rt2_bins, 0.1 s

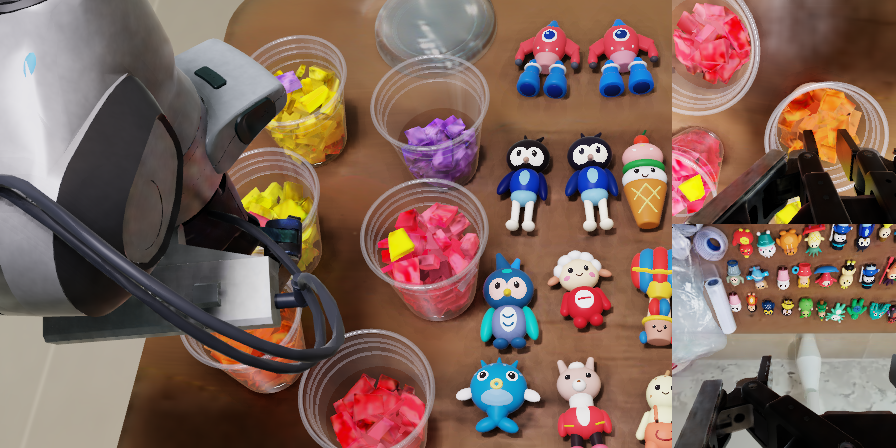R 346 -365 401, 48 -2 -88, 0 100 -2, 88. L 339 249 96, 1 0 -100, -14 99 0, 22. Camera 9 -16 754, 50 25 -83, 14 -97 -21

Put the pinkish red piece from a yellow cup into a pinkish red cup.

0 128 128 128 128 128 128 0 128 128 128 128 128 128 190
